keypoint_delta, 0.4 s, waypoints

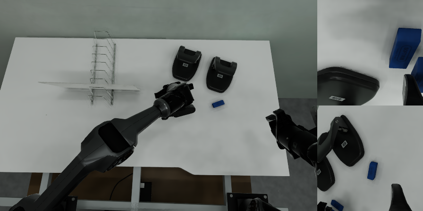R 338 607 141, 1 82 57, 47 49 -73, 39. L 48 787 326, -12 88 46, -96 1 -27, 18. Camera 829, 0 95 31, 100 0 0

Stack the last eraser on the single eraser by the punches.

R499500500498498503503503497 L509502498516496512493497502
